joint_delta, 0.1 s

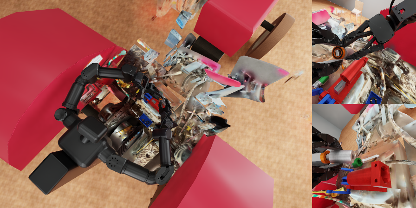R joints -84 -73 80 -118 134 -33 -26, 534 -187 274, 50 56 -66, -86 33 -38, 39. L joints 85 160 84 -72 19 -14 -43, 537 -151 298, 10 -74 -66, -49 54 -68, 39. Camera 324 -289 1586, 12 10 -99, 66 -76 0

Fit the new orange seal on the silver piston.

R500500500500500500500488 L504510498507497503504488
